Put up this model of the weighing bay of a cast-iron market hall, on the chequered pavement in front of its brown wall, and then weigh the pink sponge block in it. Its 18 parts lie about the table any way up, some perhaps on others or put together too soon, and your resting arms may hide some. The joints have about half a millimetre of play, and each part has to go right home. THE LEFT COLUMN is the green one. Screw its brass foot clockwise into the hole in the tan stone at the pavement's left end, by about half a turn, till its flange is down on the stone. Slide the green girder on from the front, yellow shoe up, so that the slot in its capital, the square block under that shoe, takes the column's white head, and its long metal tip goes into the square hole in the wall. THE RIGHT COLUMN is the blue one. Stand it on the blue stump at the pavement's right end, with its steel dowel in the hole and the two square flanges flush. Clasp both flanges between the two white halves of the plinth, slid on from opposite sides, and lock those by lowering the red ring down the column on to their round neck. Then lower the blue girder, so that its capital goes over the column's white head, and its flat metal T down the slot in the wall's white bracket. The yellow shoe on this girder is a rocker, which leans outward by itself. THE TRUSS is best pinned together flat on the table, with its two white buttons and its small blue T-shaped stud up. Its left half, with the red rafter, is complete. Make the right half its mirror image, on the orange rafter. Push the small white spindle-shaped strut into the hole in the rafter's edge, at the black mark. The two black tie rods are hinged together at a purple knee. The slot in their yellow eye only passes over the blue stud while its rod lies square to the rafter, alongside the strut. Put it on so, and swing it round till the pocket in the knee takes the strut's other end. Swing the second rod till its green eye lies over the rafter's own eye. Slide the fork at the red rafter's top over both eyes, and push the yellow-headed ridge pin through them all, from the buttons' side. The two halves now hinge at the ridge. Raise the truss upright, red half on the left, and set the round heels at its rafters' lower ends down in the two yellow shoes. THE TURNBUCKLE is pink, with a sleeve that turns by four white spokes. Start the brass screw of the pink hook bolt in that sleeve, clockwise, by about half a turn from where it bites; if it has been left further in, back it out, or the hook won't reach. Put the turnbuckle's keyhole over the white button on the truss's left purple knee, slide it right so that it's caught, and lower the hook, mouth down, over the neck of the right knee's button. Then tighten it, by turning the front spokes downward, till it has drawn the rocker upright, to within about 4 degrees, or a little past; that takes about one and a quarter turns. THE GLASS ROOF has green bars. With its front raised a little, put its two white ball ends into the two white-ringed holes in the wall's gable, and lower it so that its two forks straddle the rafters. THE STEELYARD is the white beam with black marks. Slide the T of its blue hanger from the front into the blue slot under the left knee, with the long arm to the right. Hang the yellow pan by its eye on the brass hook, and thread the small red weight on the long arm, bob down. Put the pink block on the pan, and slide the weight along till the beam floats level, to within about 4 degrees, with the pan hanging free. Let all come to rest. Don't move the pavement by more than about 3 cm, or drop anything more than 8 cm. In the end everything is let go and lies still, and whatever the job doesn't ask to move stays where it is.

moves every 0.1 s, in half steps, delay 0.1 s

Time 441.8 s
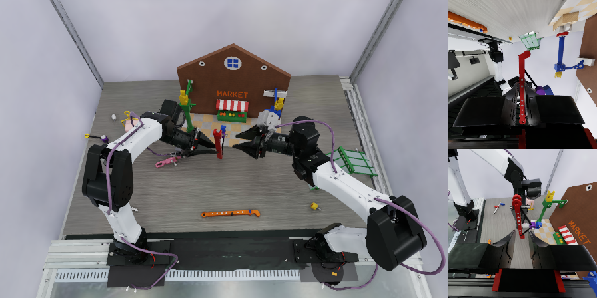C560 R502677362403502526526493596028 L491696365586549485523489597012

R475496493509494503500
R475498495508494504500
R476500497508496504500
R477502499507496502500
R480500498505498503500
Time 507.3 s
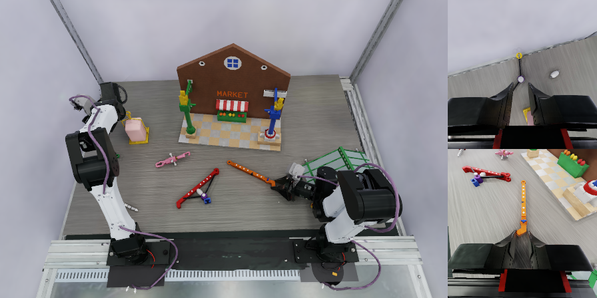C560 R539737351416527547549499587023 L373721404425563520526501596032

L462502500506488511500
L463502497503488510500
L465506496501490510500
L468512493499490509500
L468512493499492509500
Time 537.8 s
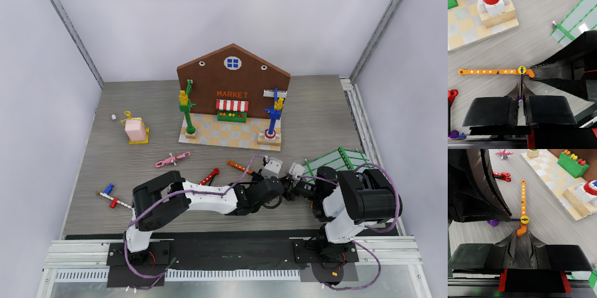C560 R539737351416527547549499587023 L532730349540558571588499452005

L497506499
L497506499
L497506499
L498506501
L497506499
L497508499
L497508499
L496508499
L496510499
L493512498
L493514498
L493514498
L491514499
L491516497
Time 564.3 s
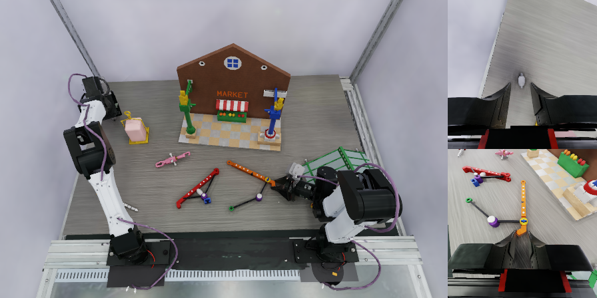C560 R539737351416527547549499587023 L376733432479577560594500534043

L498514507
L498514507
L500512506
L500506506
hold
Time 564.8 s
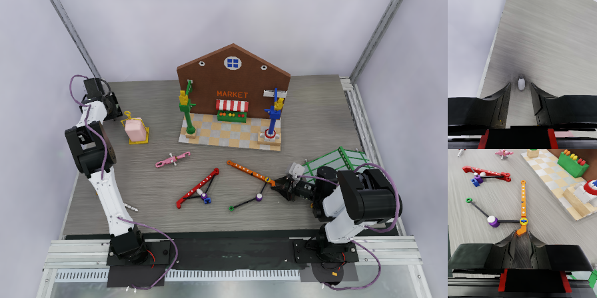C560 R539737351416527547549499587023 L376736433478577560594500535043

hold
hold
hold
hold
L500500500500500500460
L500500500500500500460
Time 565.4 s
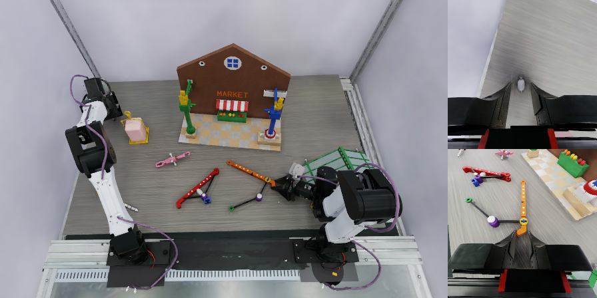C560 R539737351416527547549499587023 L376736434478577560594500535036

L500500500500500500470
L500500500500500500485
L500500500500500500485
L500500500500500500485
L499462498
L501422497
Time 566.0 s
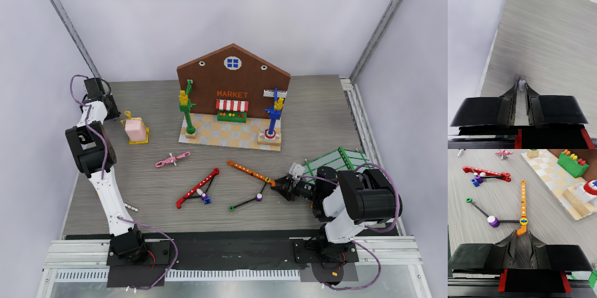C560 R539737351416527547549499587023 L376736434478577560594500535015

L505386488
L510370474
L529376432496504499490
L542374401496506499490
L551374378498508501490
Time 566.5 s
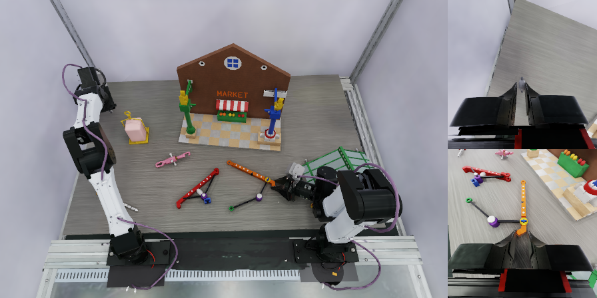C560 R539737351416527547549499587023 L376722433478577560594500534015

L554382373500512500490
L556410385500512500490
L557440396496514499490
L557460408493516498490
L567478413493518498490
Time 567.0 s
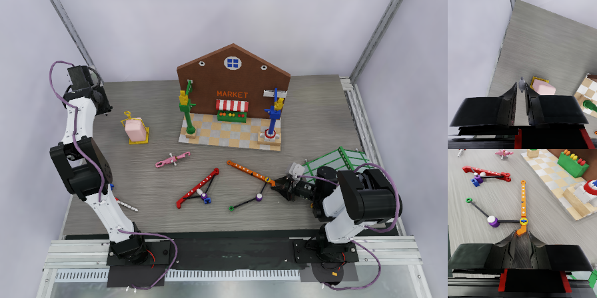C560 R539737351416527547549499587023 L384702414479575563595500532015

L575484413493520498490
L579486414495520497490
L586488426497522499490
L587498432497522499490
L587510438497520499490
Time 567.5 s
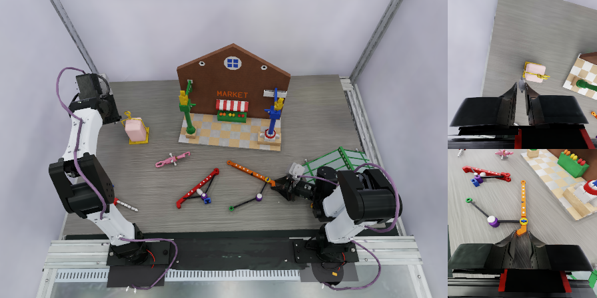C560 R539737351416527547549499587023 L397699402485576563597500524015

L587518445498520501490
L583516450502518499490
L580514453504516501490
L578512456504514501490
L576512457504512501490
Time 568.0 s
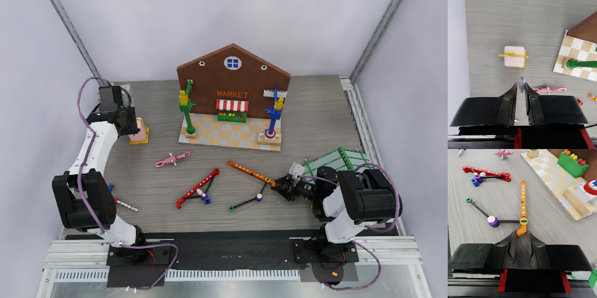C560 R539737351416527547549499587023 L416703393494578563600500510015

L575514459504512501490
L574518455504510499490
L572520456504510499490
L572520456504510499490
L572518456504510501490
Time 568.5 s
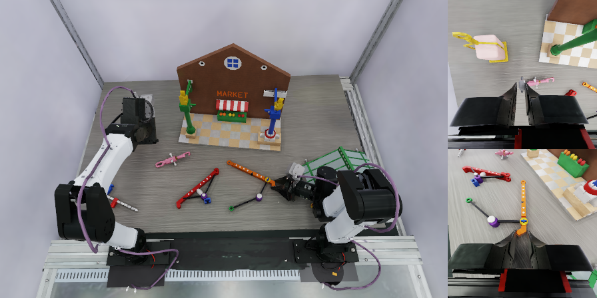C560 R539737351416527547549499587023 L432707386501577564600500499015

L573518458504510501490
L570520456504508499490
L568520457504508499490
L566522458502508499490
L566522458502508499490
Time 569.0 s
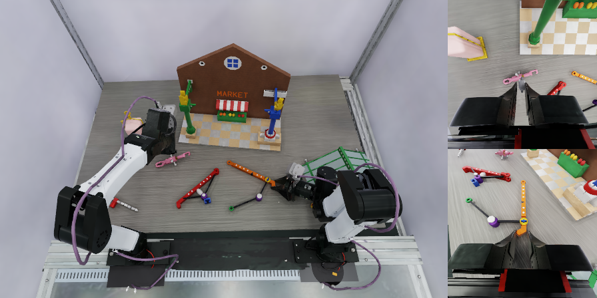C560 R539737351416527547549499587023 L449711378508577564599500488015

L569522459504508499490
L566526458502508499490
L564526458503508501490
L565528460503506501490
L565534460501506502490
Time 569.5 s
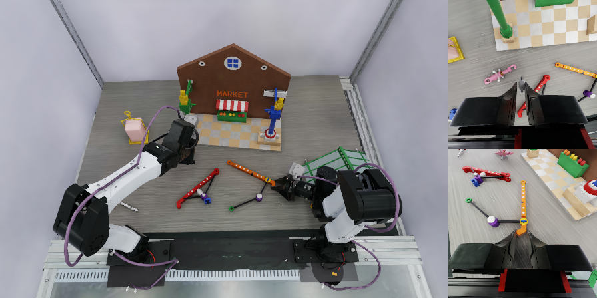C560 R539737351416527547549499587023 L466713371516575564597499477015

L562540459499506503490
L561542460499506503490
L561540460499506504490
L561538461499508504490
L562536463499508504490
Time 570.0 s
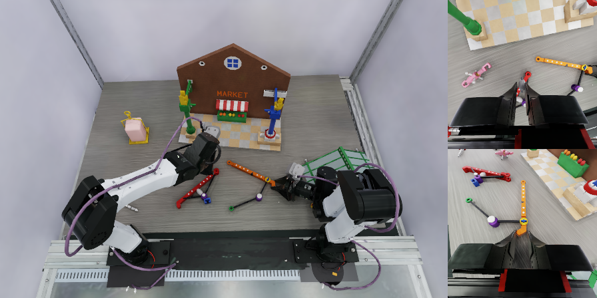C560 R539737351416527547549499587023 L483718363522575563595499468015

L563530467501508502490
L567522472504508499490
L574514474506508498490
L578512475506508498490
L576512476506508498490
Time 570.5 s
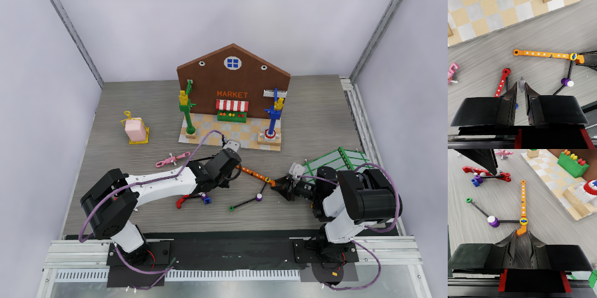C560 R539737351416527547549499587023 L497725355527576559591500458015

L575516478504508499490
L566518483504506499490
L556516490504504499490
L542516505
L529516518504500501490
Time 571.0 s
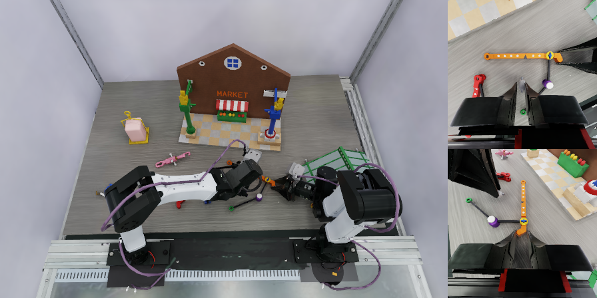C560 R539737351416527547549499587023 L513730350532575557587500451015

L517510520
L509510522
L503508522
L502508527
L499506521
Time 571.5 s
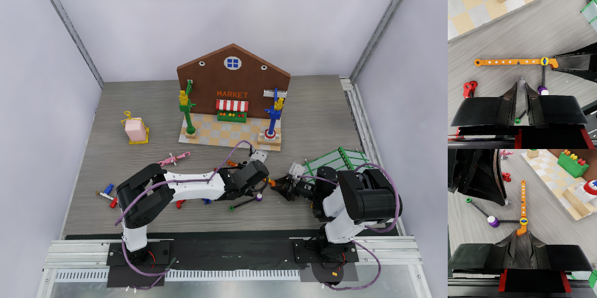C560 R539737351416527547549499587023 L518733351533575557587499451015

L495506523
L493506525
L496508527
L496510527
L494506521
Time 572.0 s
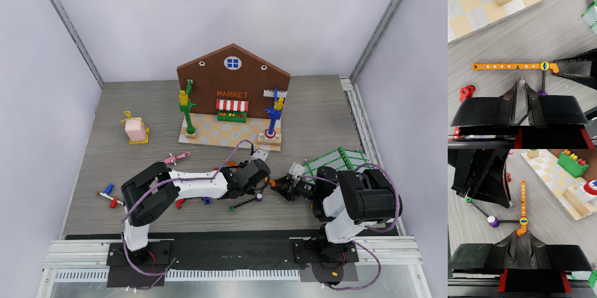C560 R539737351416527547549499587023 L519734354533574558588499452015

L492502515
L492498513
L491498511
L491498511
L489500512
L489500512
L489500510
L489500510
L489500510
L489500510
L489500510
L490500509
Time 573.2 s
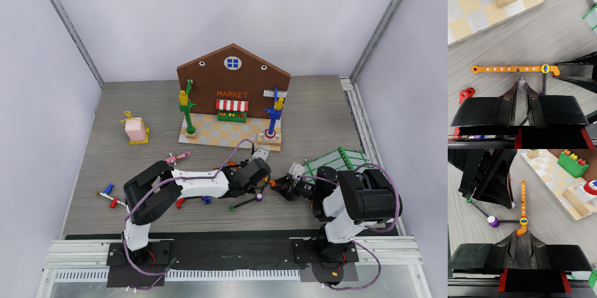C560 R539737351416527547549499587023 L519735355533574558588499452015

L493500504
L496500501
hold
hold
hold
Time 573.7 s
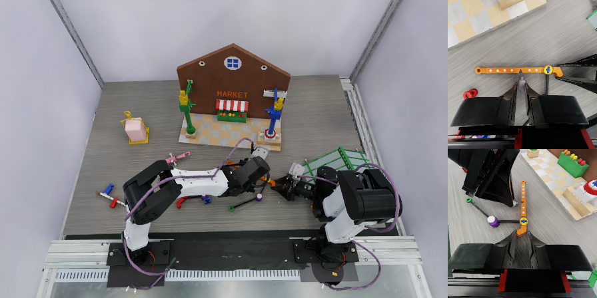C560 R539737351416527547549499587023 L519735356532574559587501451015

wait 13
L498502501
L499502503496500501490
L499504504494502502490
L500504506495502504490
L502504506495502504490
L503508503495502504490
L502512499495502504490
L502514499495502504490
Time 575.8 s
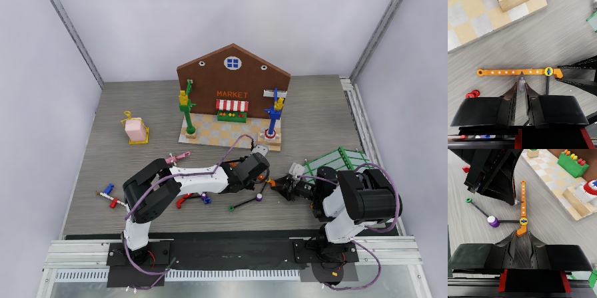C560 R539737351416527547549499587023 L518734357532576557587500451015

L501512497
L502510499
L502508499
L502506499
L502508499
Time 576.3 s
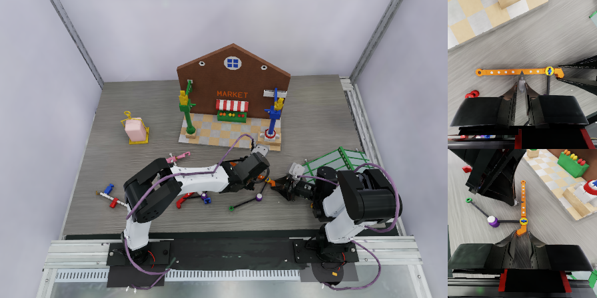C560 R539737351416527547549499587023 L518735357532577555587500450015

L503506501
L503506501
L503506501
L503506501
L503506501
L503506501
L503506501
L500506500
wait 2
L501500502
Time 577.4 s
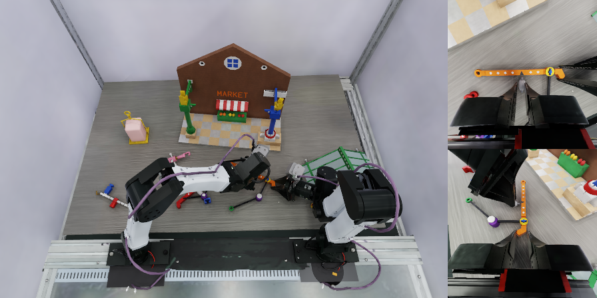C560 R539737351416527547549499587023 L519736357531577555587500450015

L501502504
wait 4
L504498501
L504498501
L504498501
hold
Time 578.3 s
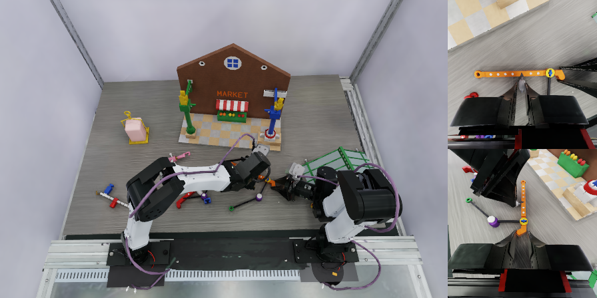C560 R539737351416527547549499587023 L519736358531577555587500450015

hold
hold
hold
L503500501500498500490
hold
L503500503498496501490
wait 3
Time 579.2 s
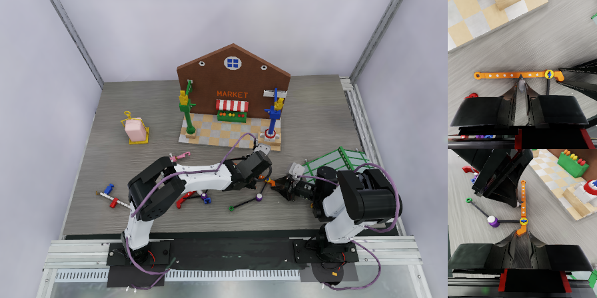C560 R539737351416527547549499587023 L520736358531578555587501450015

hold
L499498503
L499498504
L499498504
L499498504
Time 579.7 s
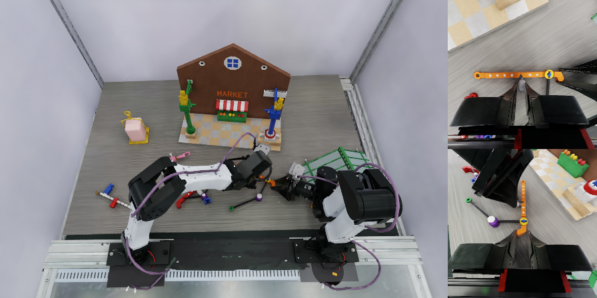C560 R539737351416527547549499587023 L520736358530578555587500451015

L499500504
hold
hold
L501500504
L502500506
L502500506
L501500504
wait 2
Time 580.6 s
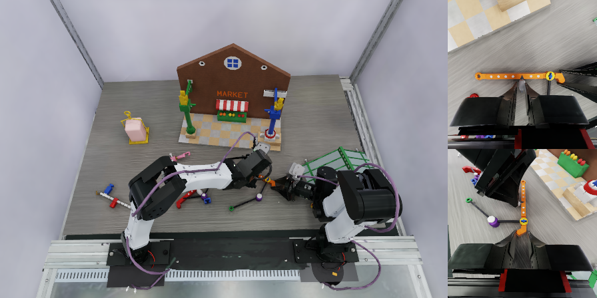C560 R539737351416527547549499587023 L519736359530578555588500452015

L503498503
L506498504
L506498504
L503498503
hold
hold
hold
hold
L503498501
L503498501
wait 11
L502498499
L504498499
L502498499
hold
hold
L502498499
L502498499
L502498499
L502496499
hold
hold
hold
hold
hold
hold
L503498501
L503498503
L505498503
L506498504
L506498504
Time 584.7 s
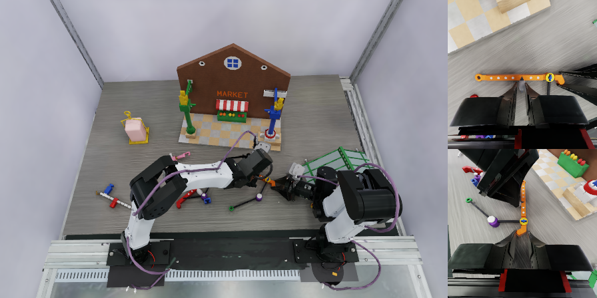C560 R539737351416527547549499587023 L520736360530578555588500452015

L506498504
L506498504
L506498504
L506498504
L505498503
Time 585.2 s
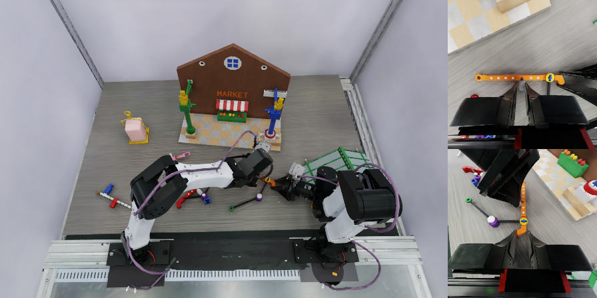C560 R539737351416527547549499587023 L520736360529579554588501452015

L505498503
L505498503
L505498503
L505498503
L505498503
L503498501
L503498501
L503498501
L503498501
L501500502502500499514
L498500501500500500514
L495504504500500500513
L484512501
L479516500496500508500
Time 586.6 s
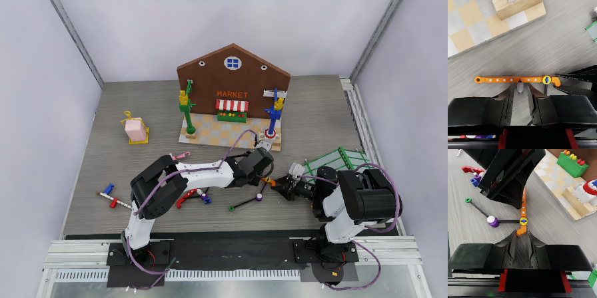C560 R539737351416527547549499587023 L522735361532577555588499452028

L479516500498500507500
L479516500498500507500
L479516500498498507500
L479516500498498507500
L479516500498498507500
L479516500498498507500
L479516500498498507500
L479514500498498507500
L479516500498498507500
L479514500498500507500
L480514498498498507500
L480514498498498507500
L478504497498498507500
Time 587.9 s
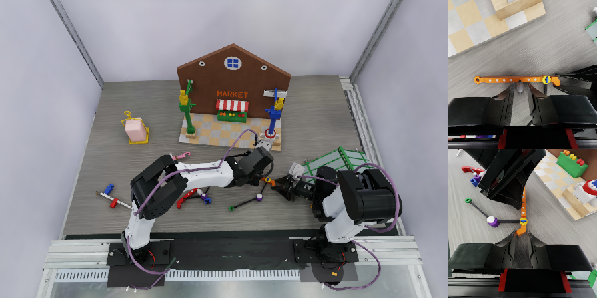C560 R539737351416527548549499587023 L522735361532577555587498451028

L477492493498498507500
L474482490498498507500
L472472486498498507500
L472460484498498507500
L474450479500500506500
L477454482
L480466483
L482476485500500506500
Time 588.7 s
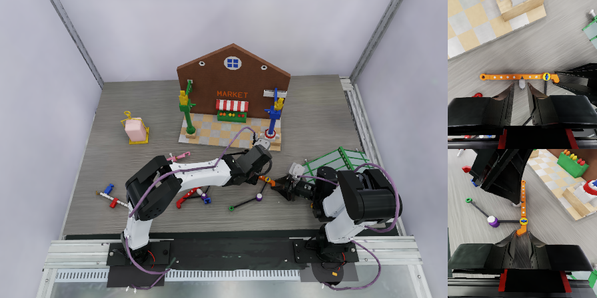C560 R539737351416527547549499587023 L520731361532577555588498452028

L485482486498500507500
L485482486500500506500
L485480486500500506500
L487480487
L487480487
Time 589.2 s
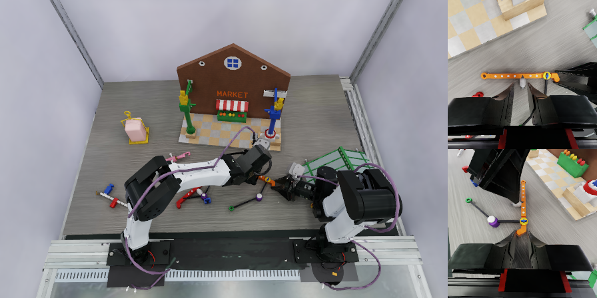C560 R539737351416527547549499587023 L520731360531578554588499452028

L487480487
L487480487
L487480487
L491480490
L494482494
L498490494
L500498494
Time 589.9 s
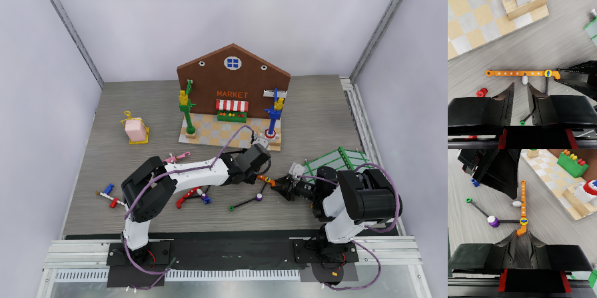C560 R539737351416527547549499587023 L518729360529578555588500452028

L500502494
L503500495
L503500495
L503500495
L503500495
L503500495
L503500495
L503500495
L503500495
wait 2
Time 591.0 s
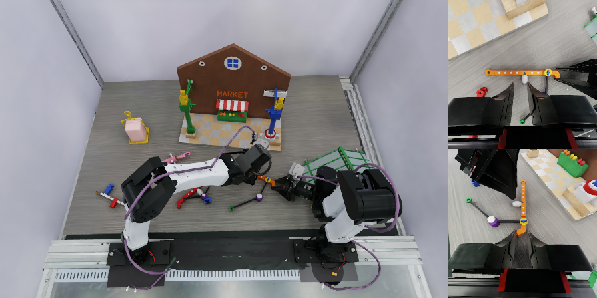C560 R539737351416527547549499587023 L518729359529579555588501452028

hold
hold
hold
L522498483510500493484
L538498469519500488484
L550498459524500484489
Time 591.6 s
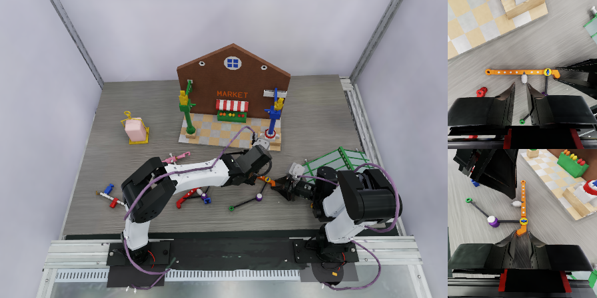C560 R539737351416527547549499587023 L519728358529577556587502452018

L537502471518498486500
L529502486518494486500
L522502497517492486500
L519506494517492486500
L519510488513494489500
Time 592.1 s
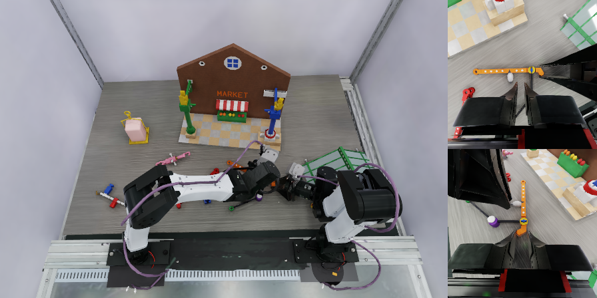C560 R539737351416527547549499587023 L526727352536568564587502450012

L517512488511496490500
L515512493510494491500
L511516494510494493500
L510520493508496493500
L508524491507496496500
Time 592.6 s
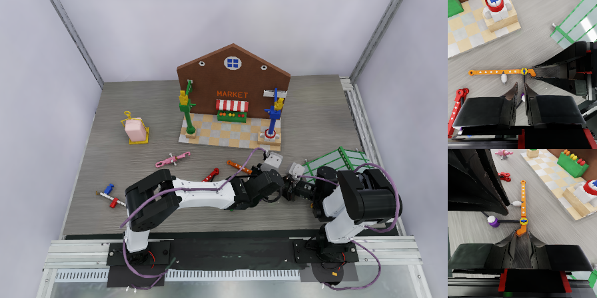C560 R539737351416527547549499587023 L530725349539561569587500450012

L503526495503496497500
L497528499
L494532502
L492534501
L492534501
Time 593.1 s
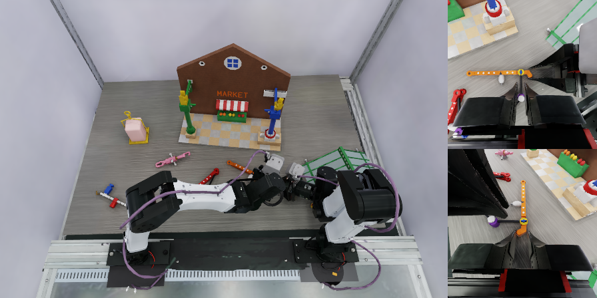C560 R539737351416527547549499587023 L532724348541558571587499451012

L491536499
L491536499
L491534499
L491534499
L491534499
L491534499
L491534499
L494532500
L496526501
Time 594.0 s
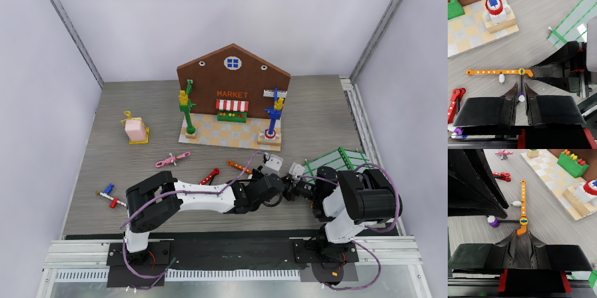C560 R539737351416527547549499587023 L531725348540558571587499451012

L498518501
L498510501
L500508500
L498508501
L498508501
L498508501
L498508501
L498508501
L498510501
L498508501
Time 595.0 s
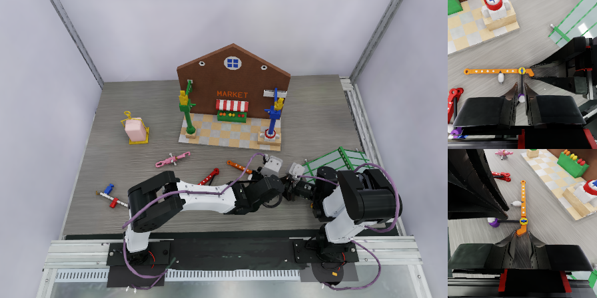C560 R539737351416527547549499587023 L531727348539558571588499452012

L498506501
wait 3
L498508501
L499514503501502502500
L499520503
L501524502
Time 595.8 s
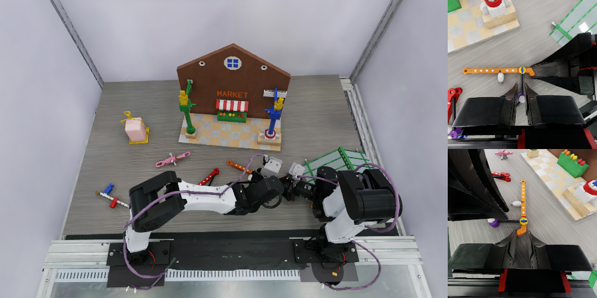C560 R539737351416527547549499587023 L531729348539559571588500452012

L503522501
L503518501
L503514501
L503510501
L503506501
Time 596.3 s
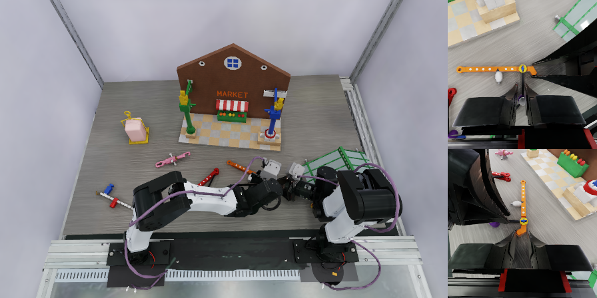C560 R539737351416527547549499587023 L531733348539559571588500452012

L503504501
L501502502
L497502503
L495502504
L495500504
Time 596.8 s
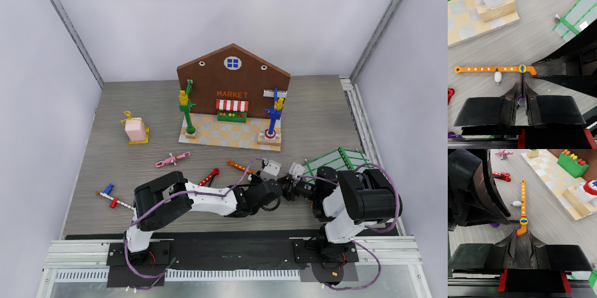C560 R539737351416527547549499587023 L531734348539559571588500452012

L497498503
L497496505
L497496505500508500500
L497496505501510502500
L496496506501516502500
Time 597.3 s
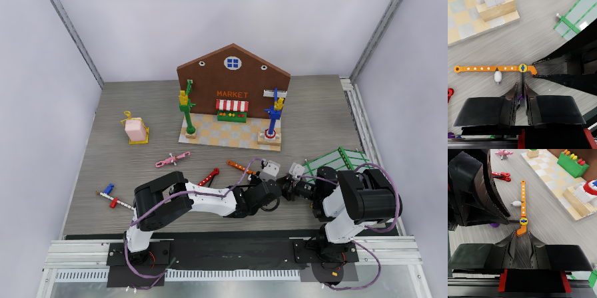C560 R539737351416527547549499587023 L531734348540558571587499451012

L494496506501520502500
L492494507499524504500
L487494506499526504500
L487494504500530506500
L487492504500534506500
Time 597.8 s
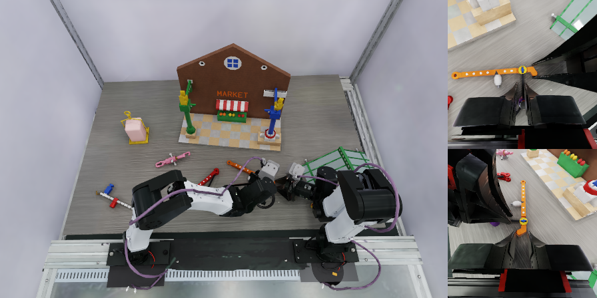C560 R539737351416527547549499587023 L530735349546557568583498445012

L490492503500538506500
L490492503500540506500
L490490503502542506500
L490490503502542506500
L491488505501544504500
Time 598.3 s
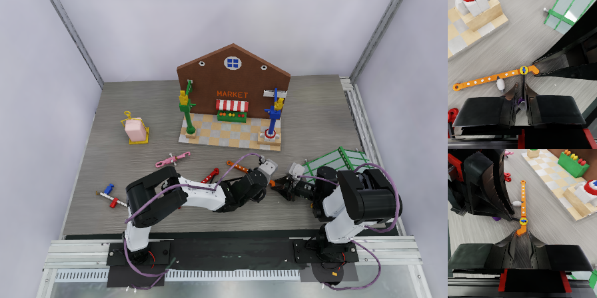C560 R539737351416527547549499587023 L529735351557558558572499431013

L493488504501546504500
L495484504503546501500
L495484504504546501500
L495484504504544501500
L495484504504544501500
